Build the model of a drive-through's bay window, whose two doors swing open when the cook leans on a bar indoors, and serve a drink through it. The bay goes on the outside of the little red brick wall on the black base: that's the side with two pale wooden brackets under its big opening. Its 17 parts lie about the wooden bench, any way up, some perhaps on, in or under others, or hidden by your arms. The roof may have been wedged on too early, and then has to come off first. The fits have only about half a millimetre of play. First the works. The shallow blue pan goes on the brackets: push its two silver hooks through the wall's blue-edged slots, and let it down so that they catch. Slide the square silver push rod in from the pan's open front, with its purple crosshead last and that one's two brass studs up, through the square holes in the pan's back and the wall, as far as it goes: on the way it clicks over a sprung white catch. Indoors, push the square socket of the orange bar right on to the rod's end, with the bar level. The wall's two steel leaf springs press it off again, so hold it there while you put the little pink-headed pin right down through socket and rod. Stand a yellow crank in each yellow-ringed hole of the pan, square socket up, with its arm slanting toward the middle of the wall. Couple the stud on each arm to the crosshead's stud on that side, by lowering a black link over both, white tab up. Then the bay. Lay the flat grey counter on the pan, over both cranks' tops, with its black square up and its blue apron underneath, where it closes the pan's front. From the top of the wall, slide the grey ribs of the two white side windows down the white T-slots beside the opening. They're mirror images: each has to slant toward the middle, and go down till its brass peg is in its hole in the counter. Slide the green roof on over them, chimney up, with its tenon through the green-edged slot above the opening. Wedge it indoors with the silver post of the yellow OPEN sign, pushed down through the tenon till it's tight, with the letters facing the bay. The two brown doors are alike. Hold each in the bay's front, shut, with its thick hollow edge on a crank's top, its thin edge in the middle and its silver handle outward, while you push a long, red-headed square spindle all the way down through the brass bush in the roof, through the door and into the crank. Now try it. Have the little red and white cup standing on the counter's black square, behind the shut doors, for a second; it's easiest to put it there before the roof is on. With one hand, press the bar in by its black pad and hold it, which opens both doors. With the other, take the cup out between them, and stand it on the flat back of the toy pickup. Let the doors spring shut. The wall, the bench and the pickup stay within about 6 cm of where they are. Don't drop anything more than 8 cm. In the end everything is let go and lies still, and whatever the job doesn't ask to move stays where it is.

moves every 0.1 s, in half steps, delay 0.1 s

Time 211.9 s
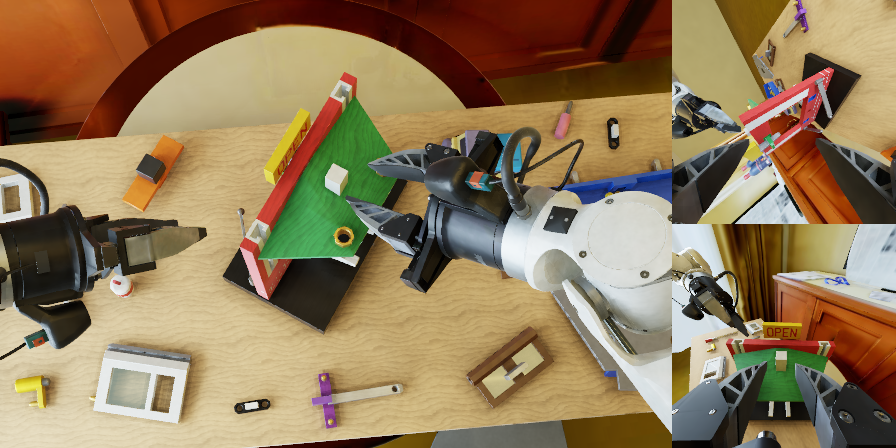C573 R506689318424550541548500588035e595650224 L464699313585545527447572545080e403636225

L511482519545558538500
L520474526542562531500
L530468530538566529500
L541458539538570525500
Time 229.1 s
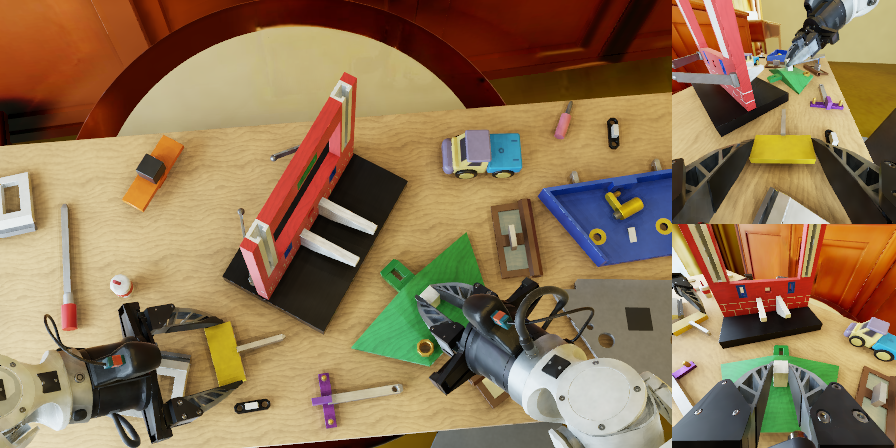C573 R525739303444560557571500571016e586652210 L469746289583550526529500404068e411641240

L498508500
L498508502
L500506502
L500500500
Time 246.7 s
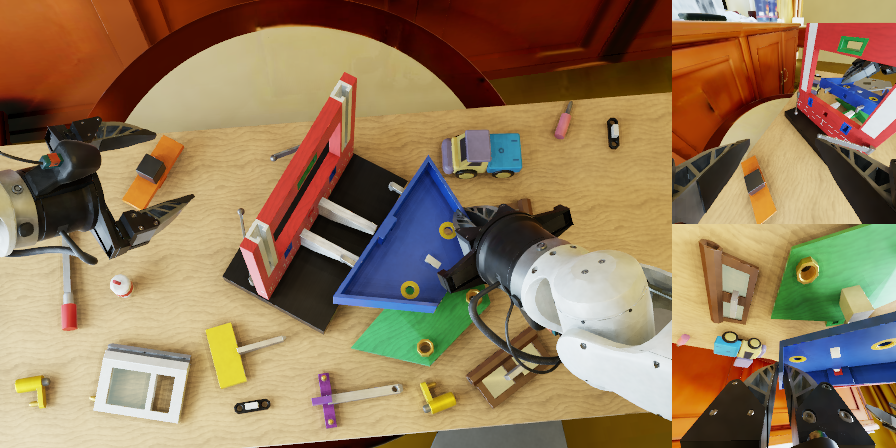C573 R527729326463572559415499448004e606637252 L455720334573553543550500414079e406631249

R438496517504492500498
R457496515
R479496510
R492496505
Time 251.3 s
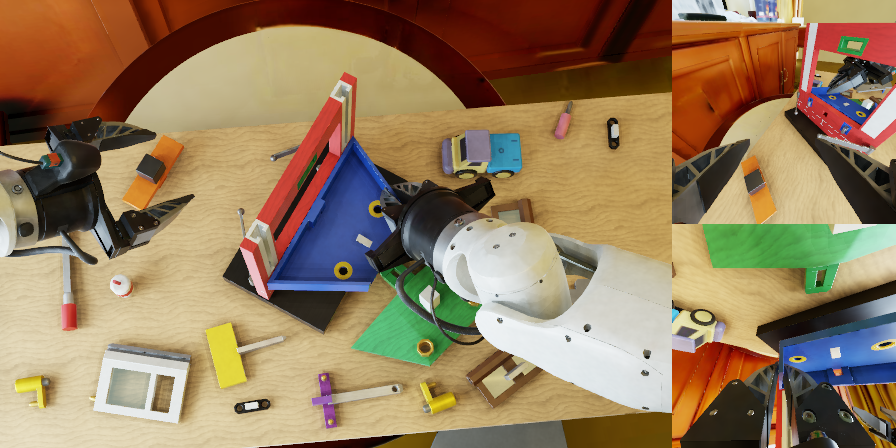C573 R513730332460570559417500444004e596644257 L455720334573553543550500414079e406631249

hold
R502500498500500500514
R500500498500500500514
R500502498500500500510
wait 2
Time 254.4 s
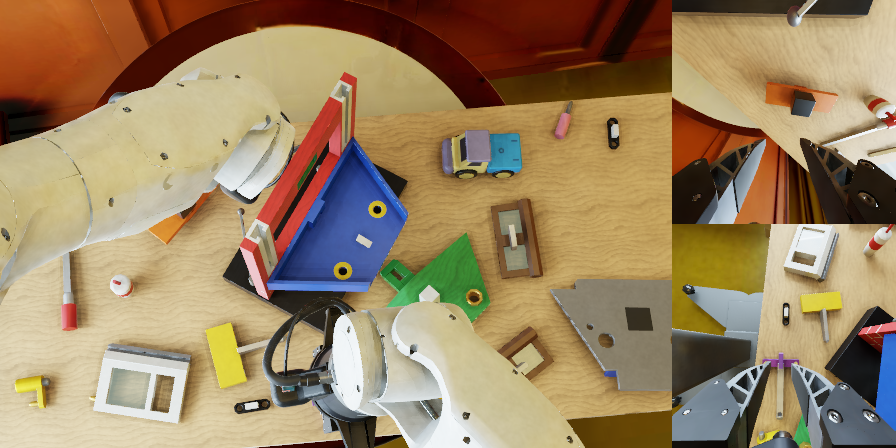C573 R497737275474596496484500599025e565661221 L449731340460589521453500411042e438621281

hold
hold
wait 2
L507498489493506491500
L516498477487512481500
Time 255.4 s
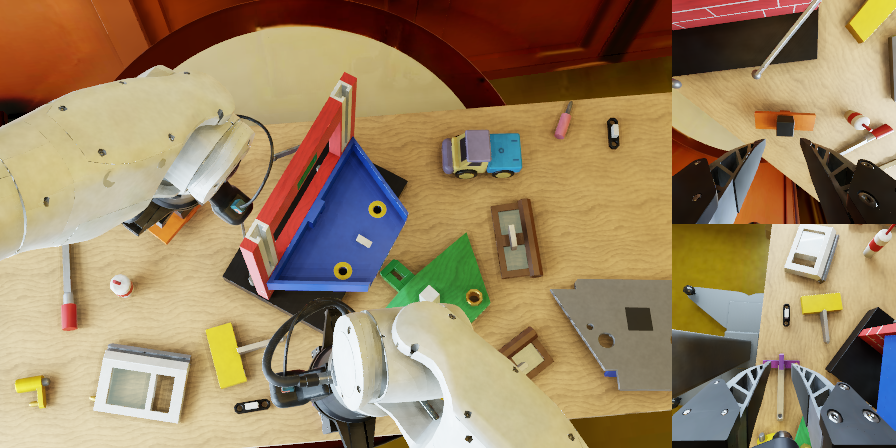C573 R497737276474596496484500599025e566661222 L453731331483598511441499419042e427617278

L513494493495506490500
L504496502
L504496504
L504496504
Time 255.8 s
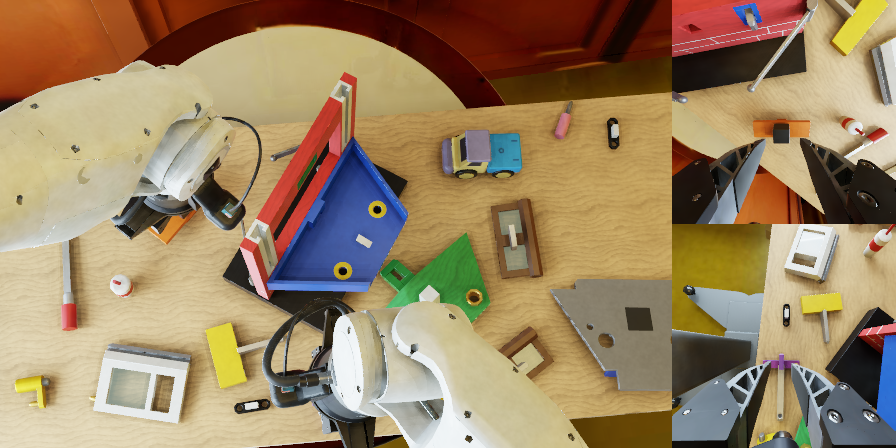C573 R497737276474596496484500599025e566661222 L455731330487599509439499421042e425616277

L504496504
L504496504
L504496504
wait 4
R496512500 L498510502
R494524500 L496520502
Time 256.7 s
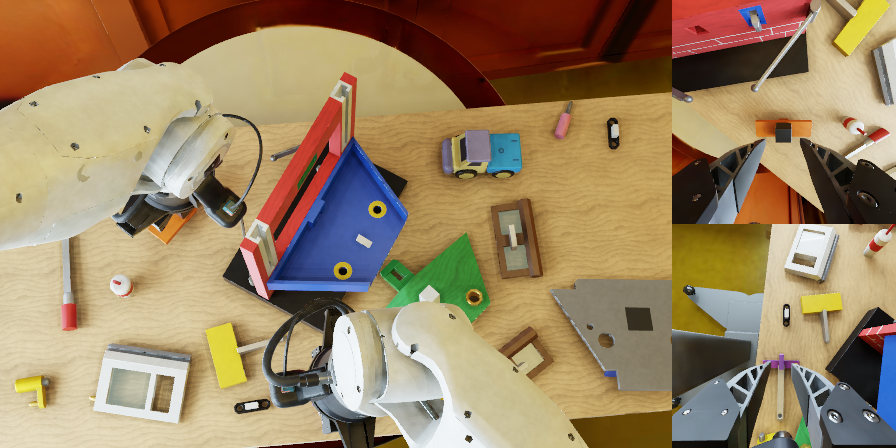C573 R497738276474596496484500599025e565661222 L455731330488599509439500421042e425616277

R490530497 L496532500
R488532499 L496536498500498502500
R488526499 L494534498
R490520499 L494532498
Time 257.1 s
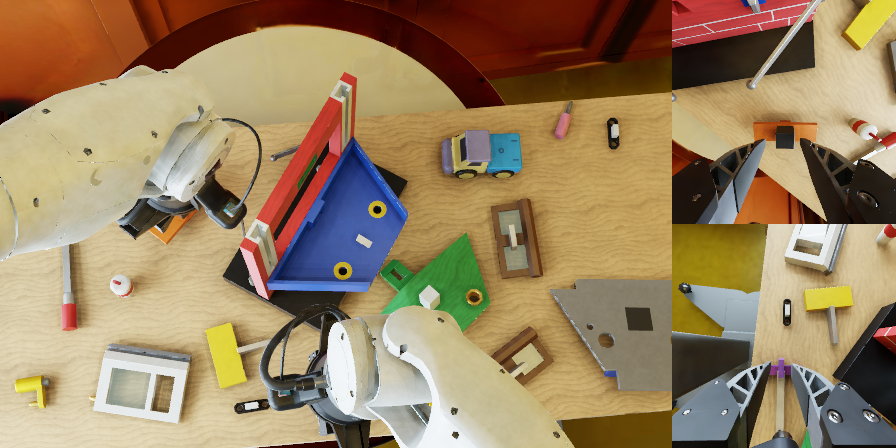C573 R496745276474597496484500599025e563662222 L455737331487599510440500420042e428619277

R492514499 L494526498
R494510500 L496520498
R494504500 L498512498
R496500500 L498506498
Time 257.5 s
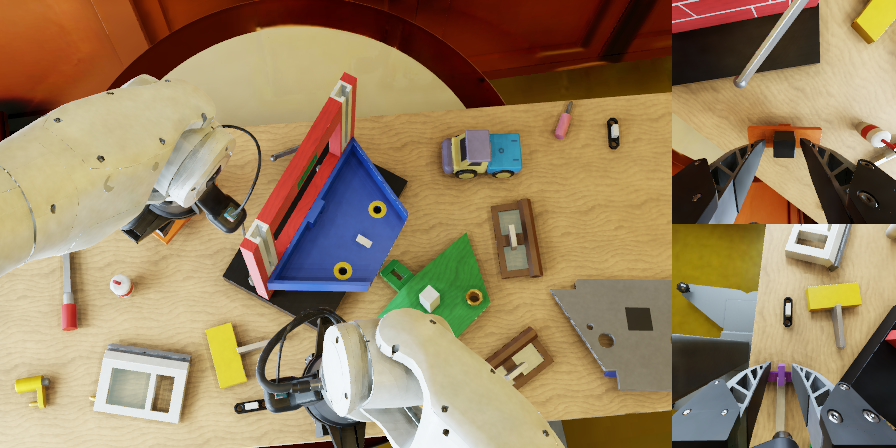C573 R495747275474597496484500599025e562662223 L454740331487599509440500420042e430622277

R496498500500500502475 L498502498500502500460
R498498500500500502475 L498502498500502500460
R500500500500500500489 L498502498500500502474
R500500500500500500495 L498502498500500502477
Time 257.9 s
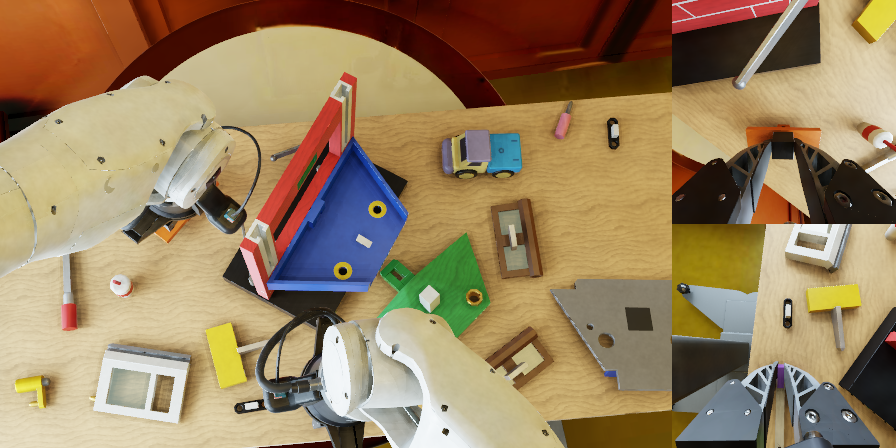C573 R495747275474596496484500599007e562662223 L454740331488599510440500420024e430622277

R500500500500500500495 L498502498500502502477
R500500500500500500495 L496502498500502502477
R500492500 L498494498
R500484500 L498488498
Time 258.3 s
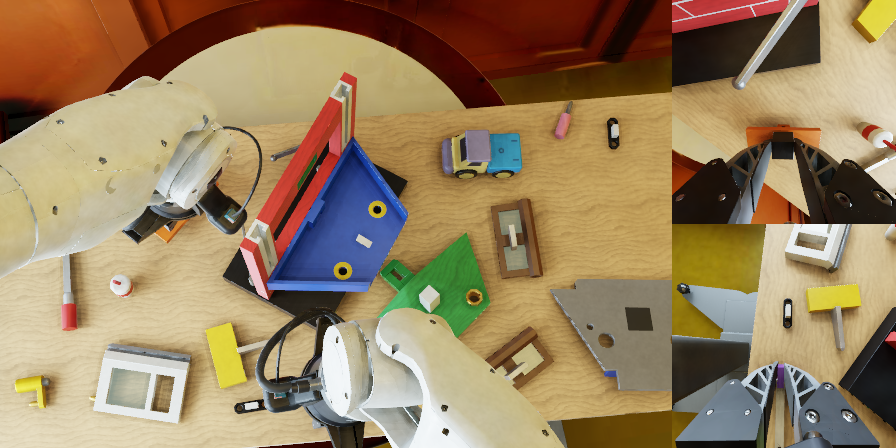C573 R495746275474596496484500599007e562662222 L454740331487599510439500421024e429621277

R500474500 L496478500
R500470498 L496470500
R500472498 L498470502
R500476498 L498474502
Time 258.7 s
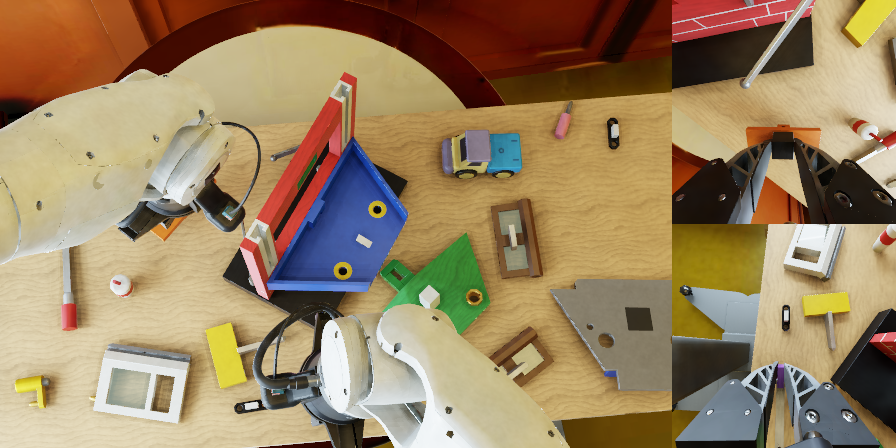C573 R494741276473596496484500599007e563662222 L454735331487599510439500421024e427619277

R502488498 L498486500
R502496498e509500507 L498496500
Re508500507
R502498504
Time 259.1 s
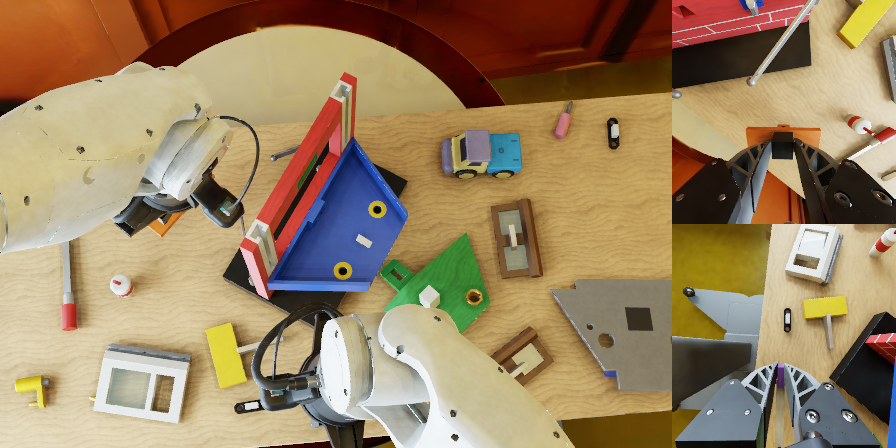C573 R495740275474596495484500599007e564662222 L454733331487599510439500421024e426617277

R500498504
hold
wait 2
R531488510498494504495 L498502496501484484490
R563478519495486510495 L497504492504468470490
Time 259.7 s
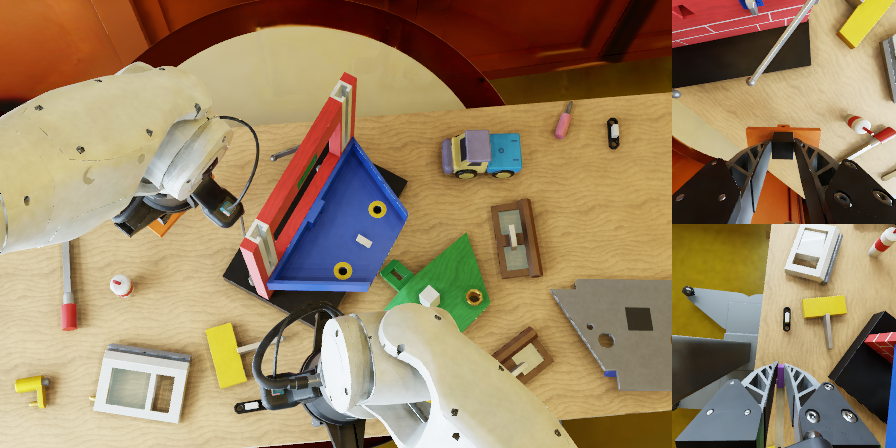C573 R495738275471596494482501598007e568661224 L454733331491599510442503418024e423618275

R602478534495480510495 L489508485507454458490
R619478540495476508495 L493510481510448451490
R628488554500472504495e594470554 L488510479510444449490
R627498562502468500495e589464569 L492510477508444446490
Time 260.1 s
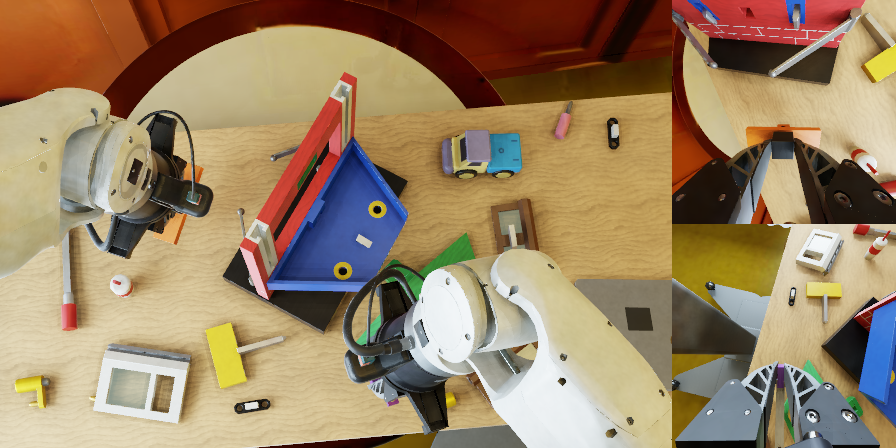C573 R515733282464592484464502593007e581657229 L452734329520596519481523405024e411621264

R639506573504464496495 L492510477508444446490
R635504575502464496495 L490510477510444447490
R630504577502466496495 L488512475510446447490
R624502578504466496495e544454578 L486514473510448447490
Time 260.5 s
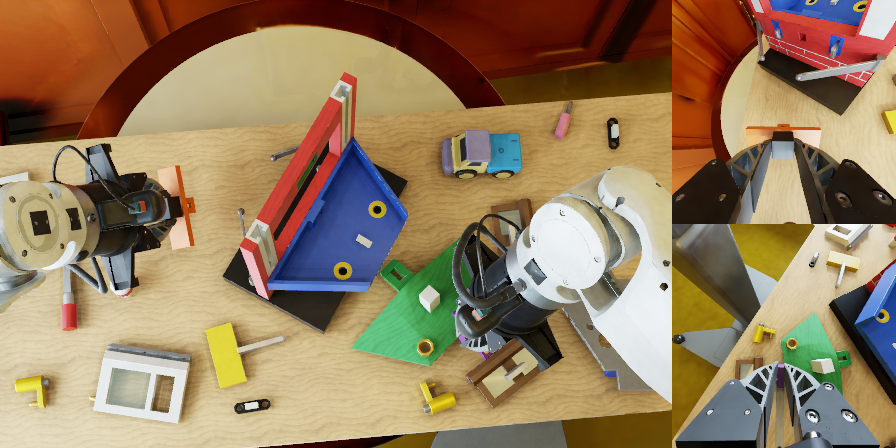C573 R537735293469592477442501582007e592652241 L451734327542583537525529408024e403626250

R622504580504464494495e534452583 L482514474512448447490e500544430
R629504590507460491495 L480516472512448447490e511550433
R617506596507460491495 L480518470512450445490
R605510593507458489495 L482520471512450447490
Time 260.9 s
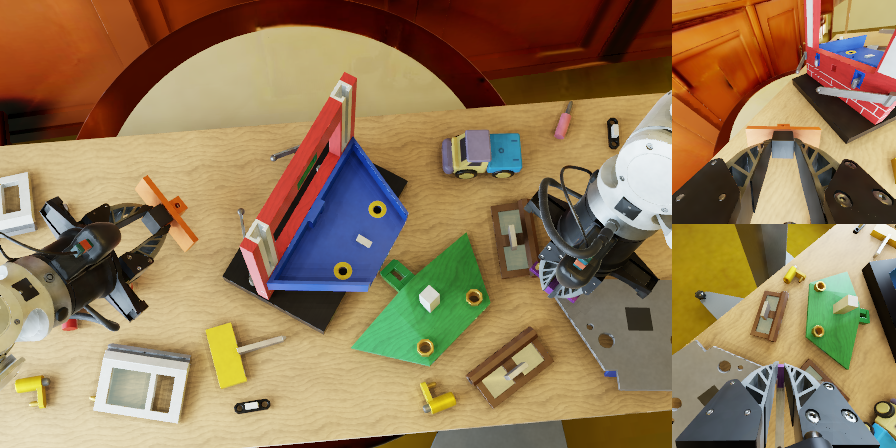C573 R565737310482594471418502558007e595644258 L448735323553553567571515431024e405635237

R576514578507468491495e476470578 L486526477509460461490
R551518562504476494495e473472568 L492532479506472470490
R535516541504486494495 L495530490503486484490
R508518521 L497534492500494496490
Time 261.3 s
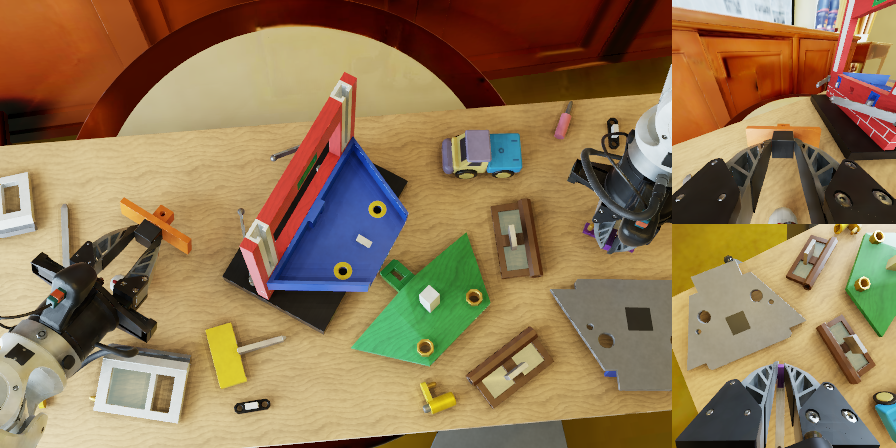C573 R578741322493596472409505541007e590640270 L446740320547538580586500449024e412644232

R496516502 L498516500
R498506498 L500506498
hold
hold
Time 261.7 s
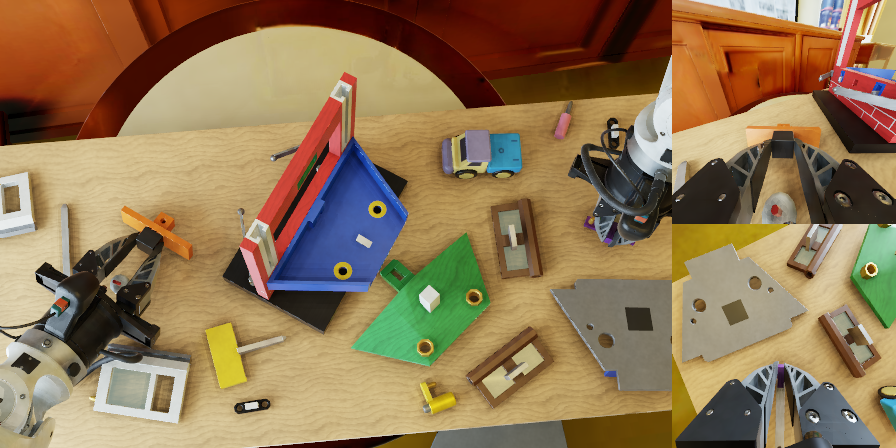C573 R578743322493596473409505541007e588640272 L446742320546537581587500450024e415647233

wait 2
R500502500
R500504500
R498506500498502502495
R498508500
R498508502
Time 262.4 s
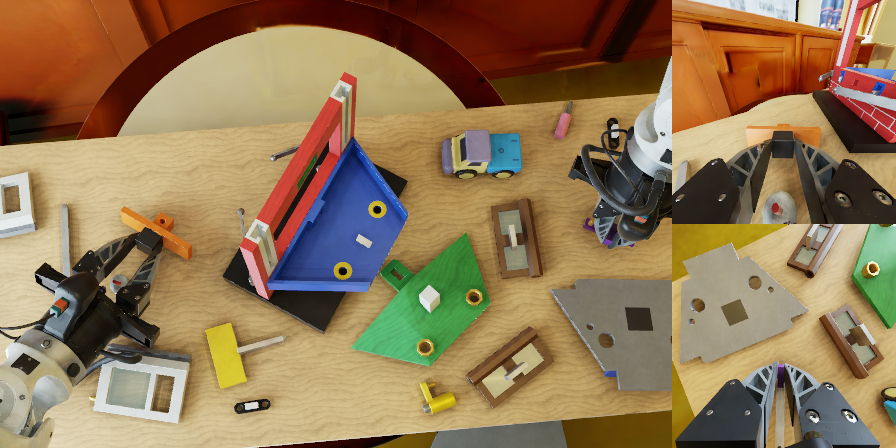C573 R578745322492596472409505542007e587640273 L446742320546537581587500450024e415647233

R498508502500500502495e497488518
R498508500e497486518
R500500500500500500494
R500500500
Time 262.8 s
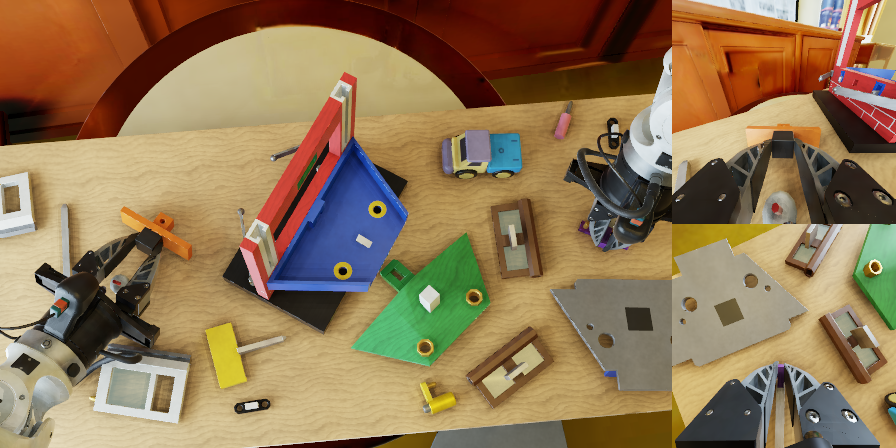C573 R576746321491595471409504542007e586639275 L446742320546537581587500450024e415647233

hold
hold
hold
hold
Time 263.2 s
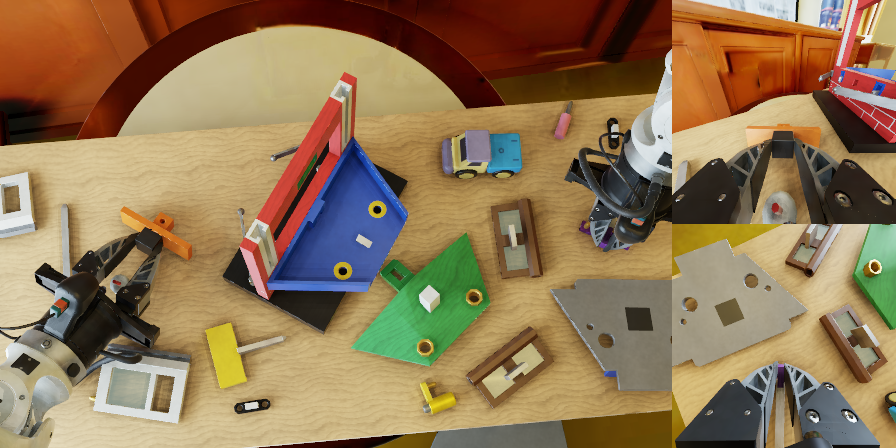C573 R577746321491595471409504542007e586639275 L446742320546537581587500450024e415647233

hold
L500502500
L500504500498502500490
L502506500
L500508502
L500506502
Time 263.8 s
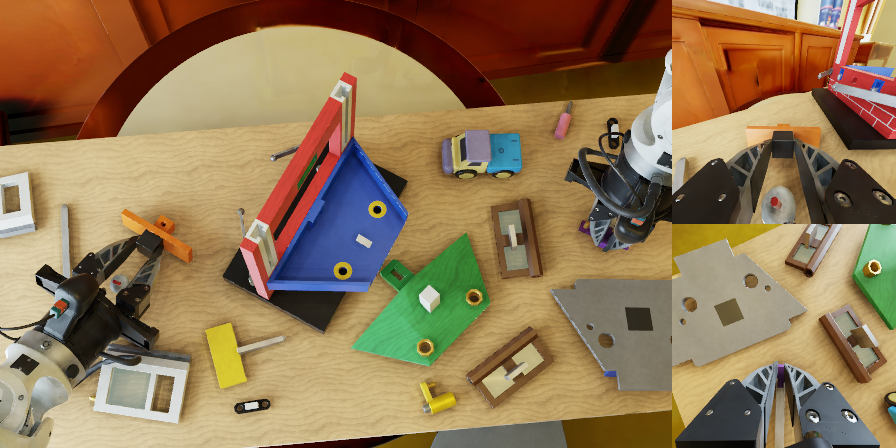C573 R577746321490595471409504542007e586639275 L446743320547537580586500450024e416647233

L500508500498500502490
L500508502
L502508502
L502506502
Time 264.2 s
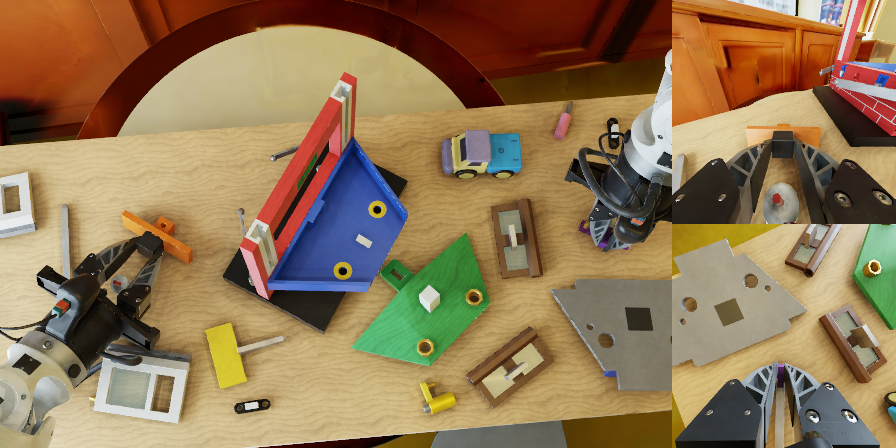C573 R577746321490595471409504542007e586639275 L446745319547538580586500450024e417648234

L500506502
L500500500
hold
hold
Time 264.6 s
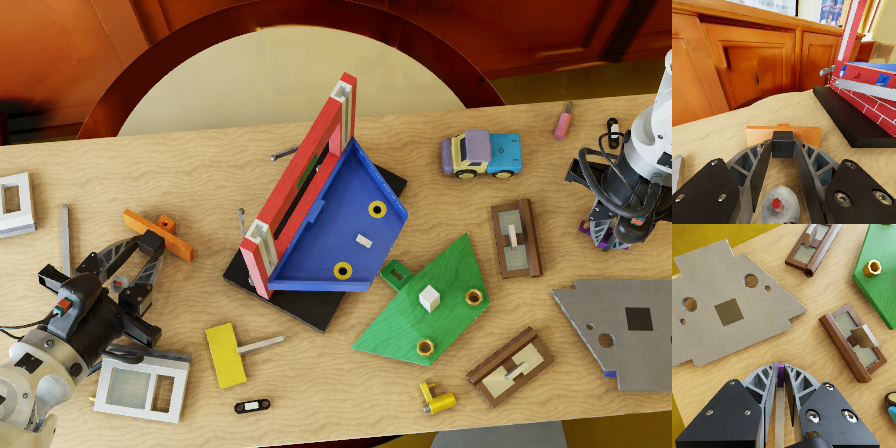C573 R577746321490595471409504542007e586639275 L446745320546538580587500450024e418648234

hold
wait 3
R500500500500500498514 L500500502502500500514
R500500500500500498514 L500500502502500500514
R498500500500500500510 L502500500500500498511
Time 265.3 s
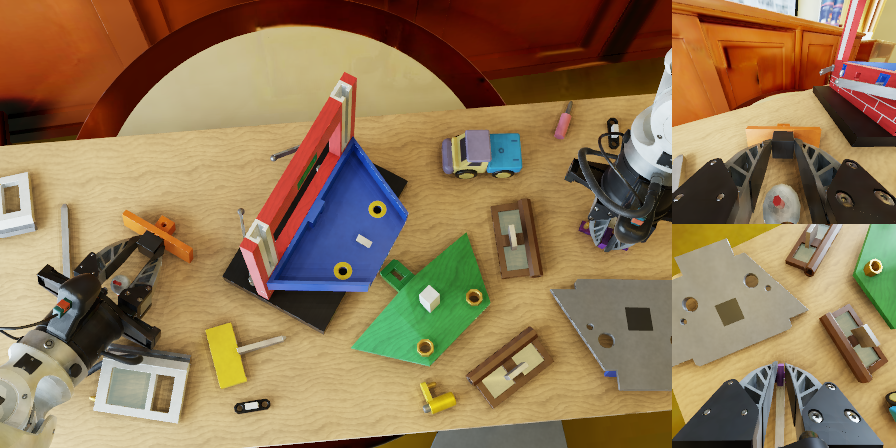C573 R577746321491595471409504542019e586639275 L445745320546538580586500450035e418648234

hold
hold
hold
hold
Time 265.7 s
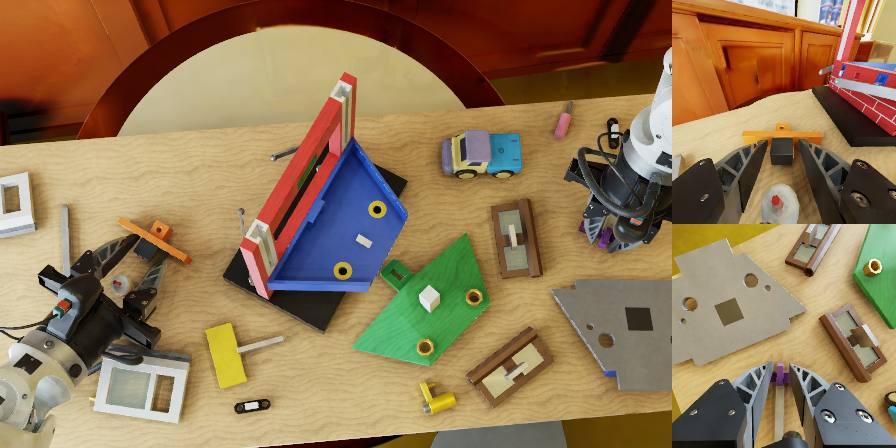C573 R577746321491595471409504542019e586639275 L446745320547538580586500449036e417648234

R502492502 L496492496
R502482504 L493484489
R505468510500504500500 L489472483
R505460514502508500500 L490462477498498498500
R497468514504532502500 L499460484489484485500
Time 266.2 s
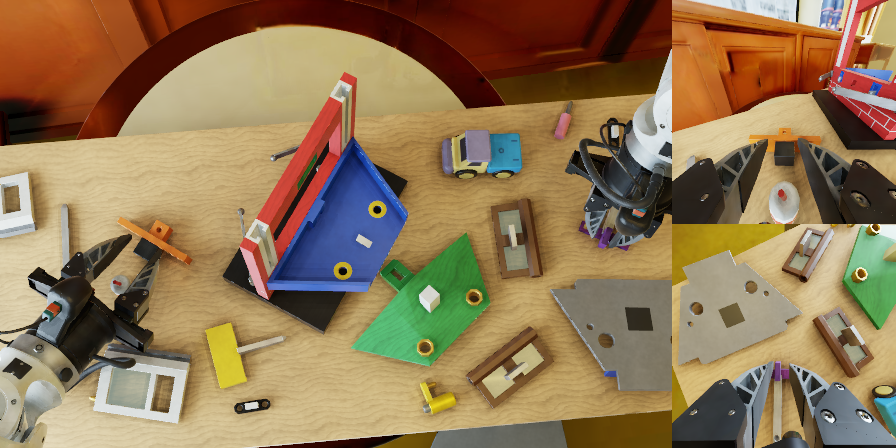C573 R576742323490595471410504543019e589638274 L444740318546537580587499451036e412645231

R487478511504554506500e537486483 L509464493480472472500
R482492501501568508506e540492471 L523466508475458458505
R482496503504578506506 L525470516468446449505
R482502495503580508500 L533474519466444447500e501504468
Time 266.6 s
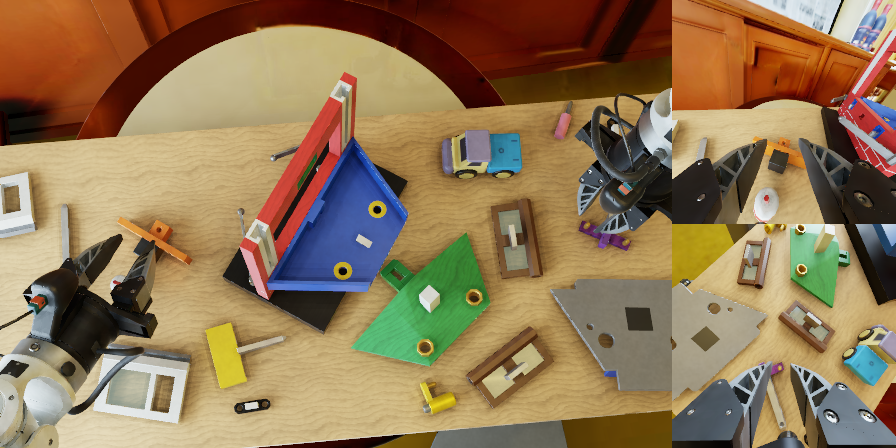C573 R570737327472595485443496582025e597636268 L445734318531543585593466484041e406640224

R489508485501578512500 L529474518468444447500e506508470
R502512480501578514500 L519482512468440451500
R508514477501580514500 L513488507465440457500
R512516471501578514500 L512492503465440459500
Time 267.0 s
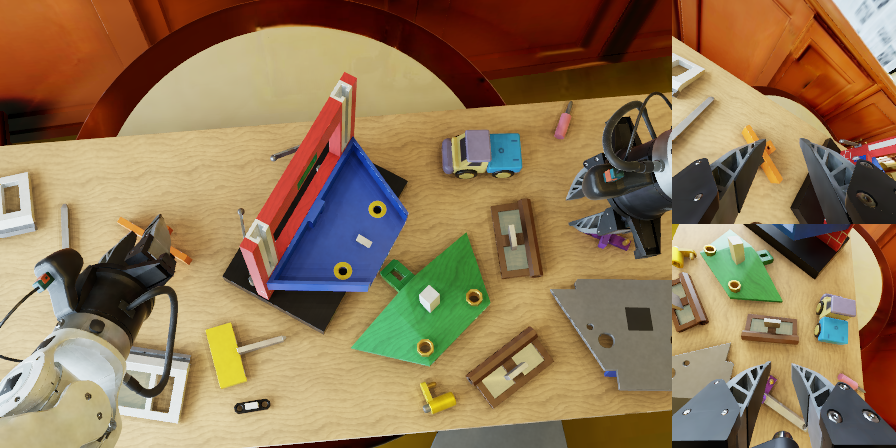C573 R567737328459591510501490599025e604637255 L448731321510558581571439535041e407642220

R511518467501578514500 L508492503465438461500
R509518465499578514500 L506494502465438463500
R505518462499576514500 L506492504467438463500e540534501
R505514464499578512500e479532406 L504492506467438463500e546536508
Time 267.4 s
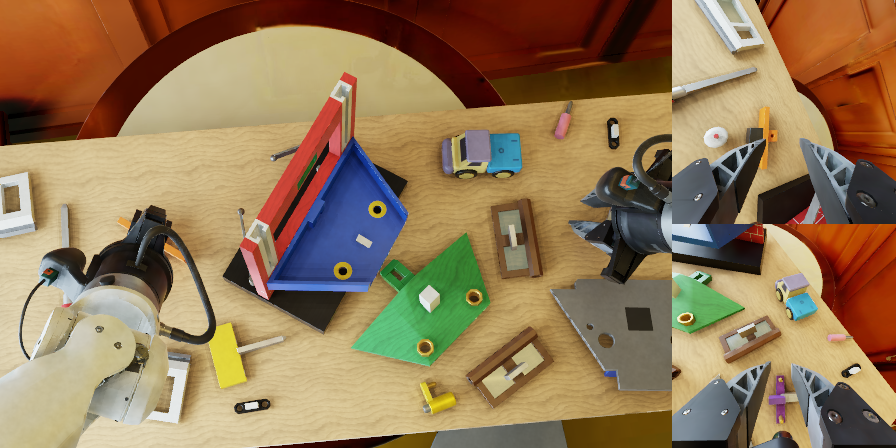C573 R570738326464586537558489581025e606640238 L448731320494578563527441576041e413646221

R503512464495578510500e459542405 L502494504467436461500
R497510464493580511500 L500496506467436463500
R495506467493582511500 L497496508467436463500
R494502471495582510500 L492504505471430466500
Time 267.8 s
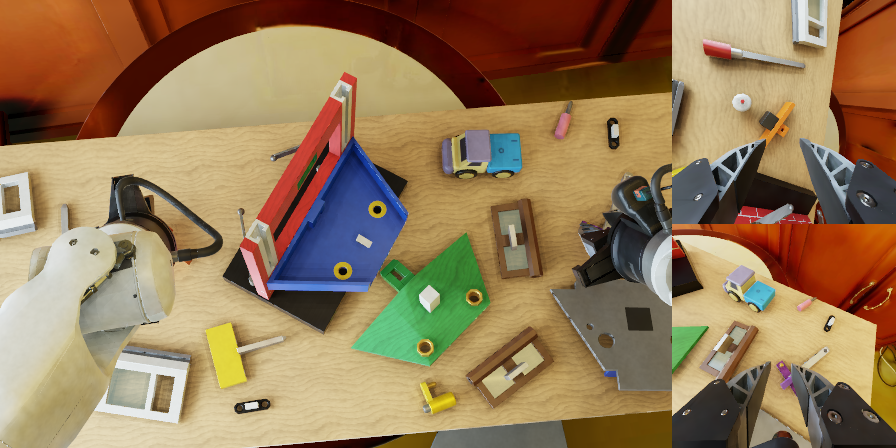C573 R574739323487585551594494534025e595649223 L449732319495593536473464589041e422652225

R492500475495580510500 L484510505472426470500
R490500477497578512500 L486518499474430474500e564524527
R487500483499574512500 L482518501476432476500e566522527
R485500487497560510500 L490518497480442478500
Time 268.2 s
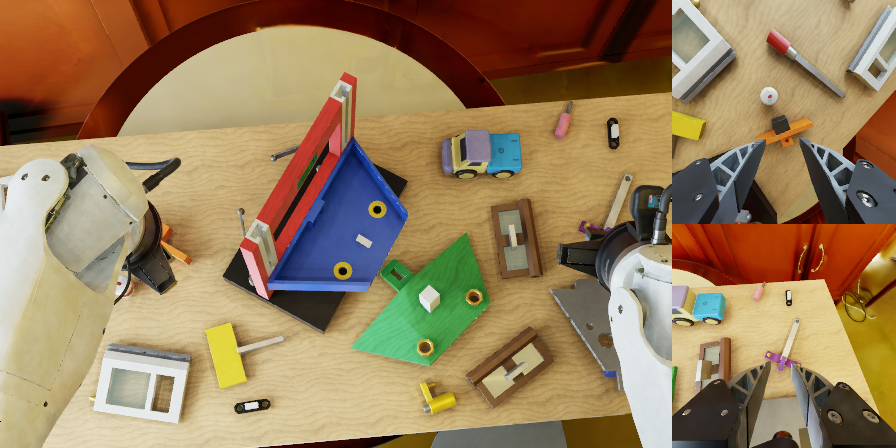C573 R577738319511586550599496484025e576657214 L446734318499598517430487571041e431656231

R484496495499546510500 L486514501485454485500
R488496501500524506500e459506507 L496506502493478491500
R490498503500506502500 L498500502498494498500
R502498504 L498496504
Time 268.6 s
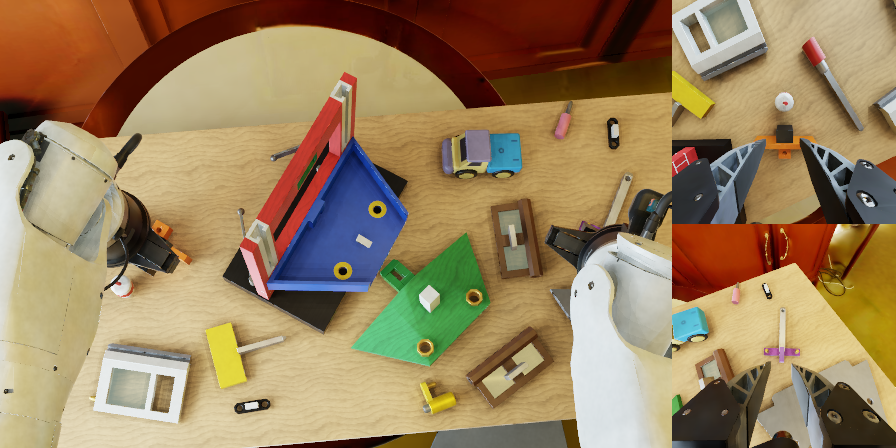C573 R574738317520587544591500459025e560660214 L444737317505600509414500551041e437657234

R504498502 L500498504
hold
hold
L498498502
L498498502
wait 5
R504510504 L498510500506500496500
R507522511502502500500 L496520498515500493500
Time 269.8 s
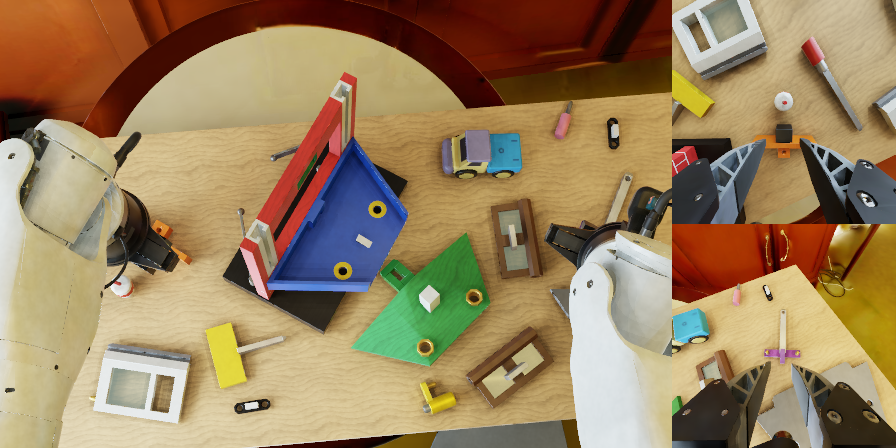C573 R575739318520587545591500459025e561661215 L444737319505599511414499551041e439658233

R507530515 L501532490513498491500
R507532515 L503536490511498493500e540512477
R507526515 L504534494504498496500e541508495
R505520512 L506532494
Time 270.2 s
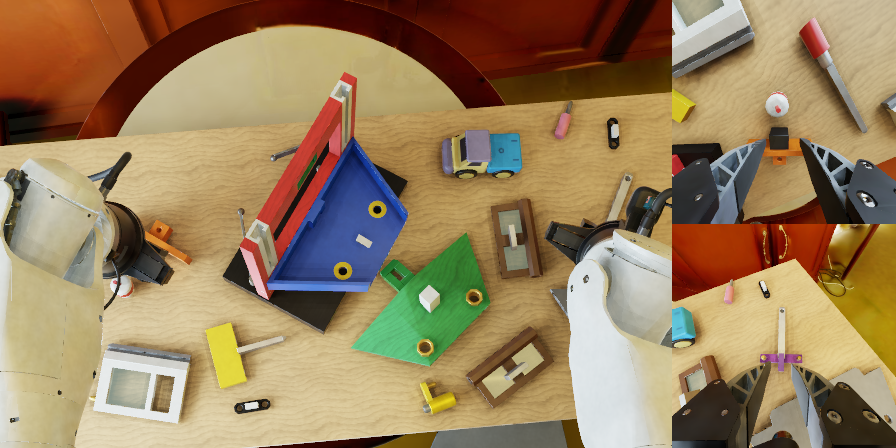C573 R577745320521587545591500458025e562661218 L444743318509598519414498550041e443660230

R501514510 L504522500
R501510508 L504514504
R502504504 L504508504
L504504502
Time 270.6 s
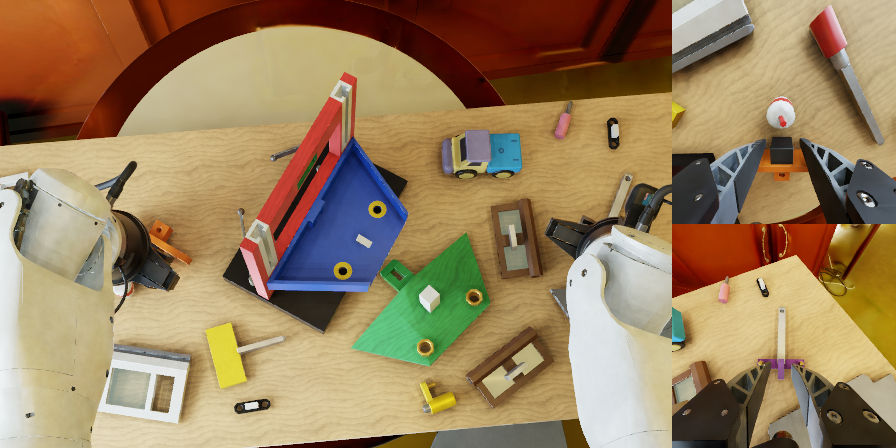C573 R577747322521587545591500458025e562662220 L444747318509598519413499550041e446660231

R498502500500500502476 L502500502500500498460
R498502500500500502476 L504500500500500498460
R500502500500500500489 L502500500500500500474
R500502500500500500495 L502500500500500500477
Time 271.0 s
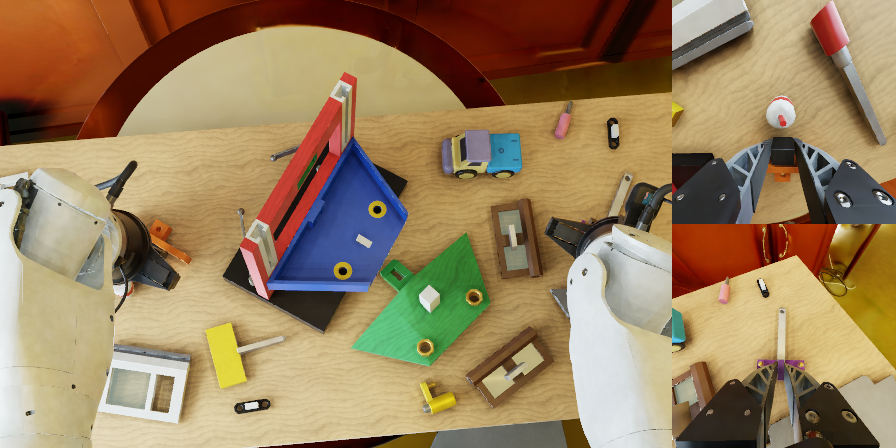C573 R577747322521587545591500458007e562662221 L444747318510598519413499550024e446660231

R500502500500500500495 L502500500500500500477
R498502498500500502495 L502500500500500500477
R498494498 L502492500
R500486498 L502484500
R502476500 L500476500e511502493
R500470498 L498472498e513504491
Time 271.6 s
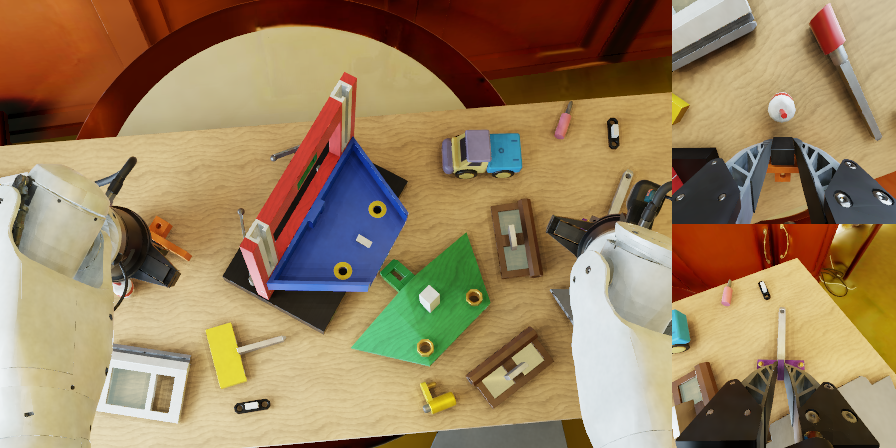C573 R577744322520587545591500459007e562661220 L444744318509598518414498550024e446660230

R498472498 L504474500
R498478498 L500478498
R500488496e510498495 L498488498
R500496498e510498497
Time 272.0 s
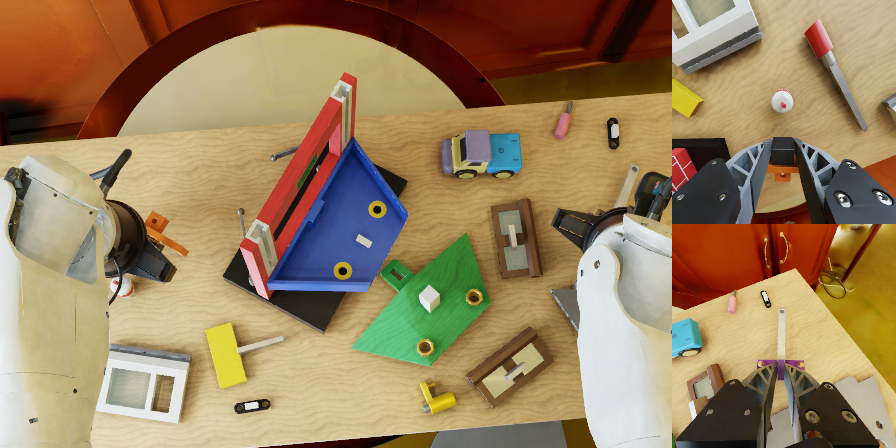C573 R577739322520587545591501458007e562661219 L444739318510598519413499550024e447660229

hold
hold
hold
R476478494500482498495 L513498511500524502490
R451458488500462498495 L524494522498550504490
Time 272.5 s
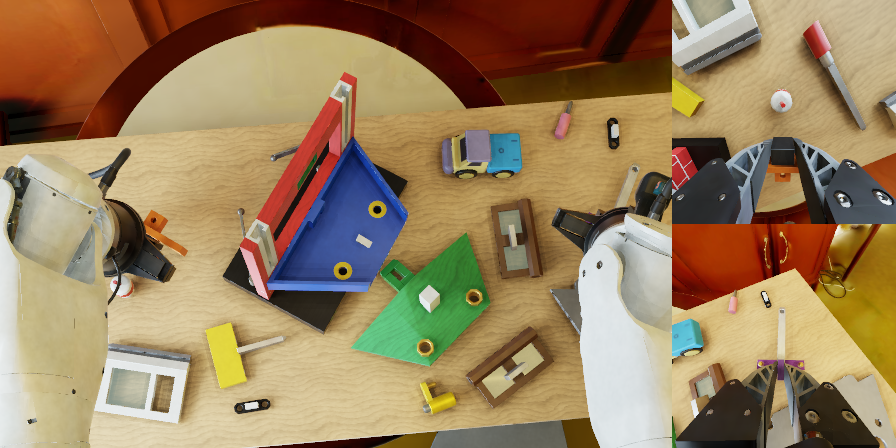C573 R575738322518587546593500463007e566660217 L446740318511598518417499556024e445659232

R431440481498444498495 L531486541498570506490
R428432476498436496495 L536482549500580506490
R424424478500432496495 L540480553499586508490
R422424476498430496495e623454520 L540482553497590508490
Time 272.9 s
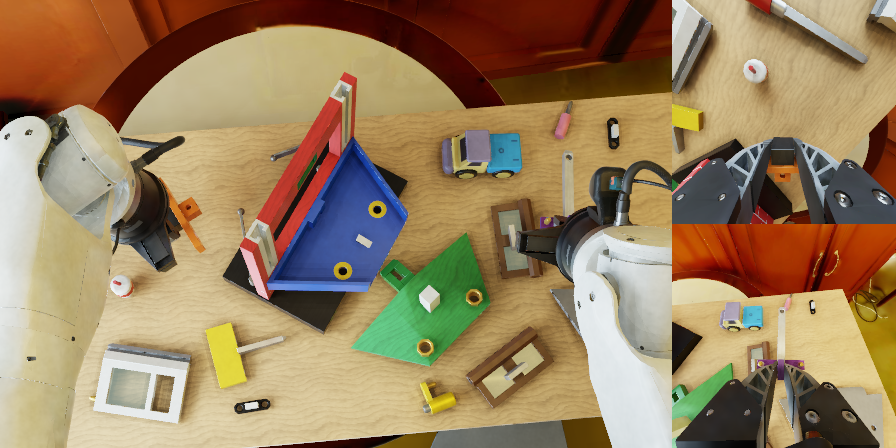C573 R558724318496587549600501506007e580655215 L454737326515598509461498592024e441654245

R422440478500428494495e629444548 L540480553497590508490
R425456482502426494495 L540478555499588508490
R423500484502426496495 L538482549499580508490
R423536488504424498495 L536482547499574508490
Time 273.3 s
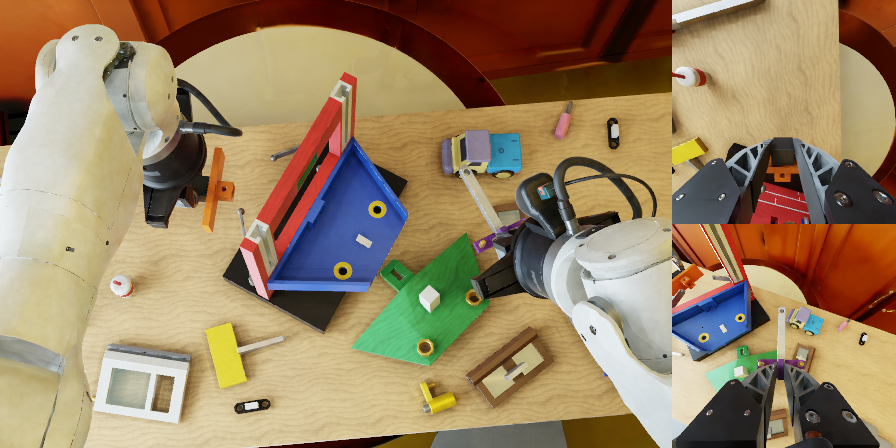C573 R537717312472587540583501556007e599647225 L462734335512599498525499597024e445645263

R431556490504430498495e532470605 L530488528500548506490
R436552503506438498495 L523490514500524504490
R446530518504460500495 L512498503498510502490
R456512529504482500495 L506498504
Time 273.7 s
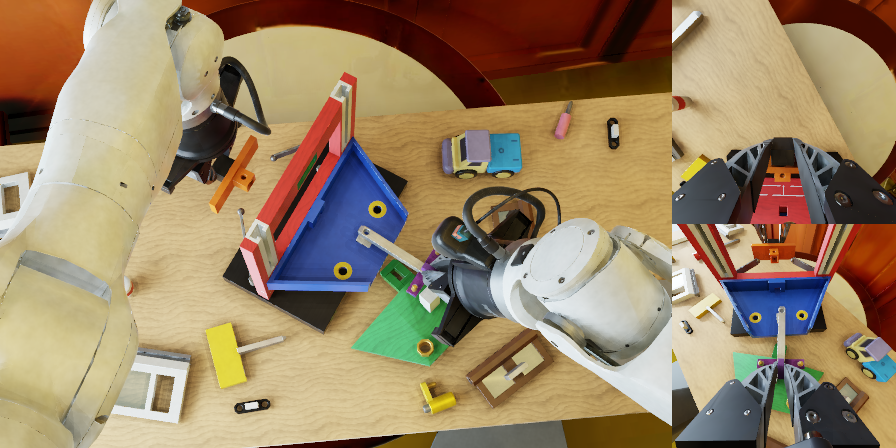C573 R524728307458587526553501585007e604643240 L467733339508600495547501588024e451638272

R462502525504492502495 L502498504
R467500515
R483498511 L502498502
R492498503
